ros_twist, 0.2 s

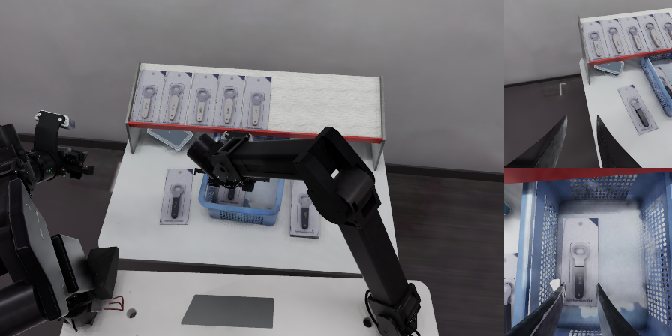R 337 29 67, 50 -3 -87, -9 -100 -2, 37. L 296 364 201, 75 -19 -63, -24 -97 1, 35. Camera -215 -36 943, 55 2 -83, 5 -100 1

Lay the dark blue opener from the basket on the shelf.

right_twist: {linear: {x: 0.007, y: 0.029, z: -0.018}, angular: {x: -0.02, y: 0.04, z: 0.03}}
right_gripper: {position: 0.036}
left_twist: {linear: {x: -0.015, y: 0.026, z: 0.004}, angular: {x: -0.02, y: -0.04, z: -0.01}}
left_gripper: {position: 0.036}
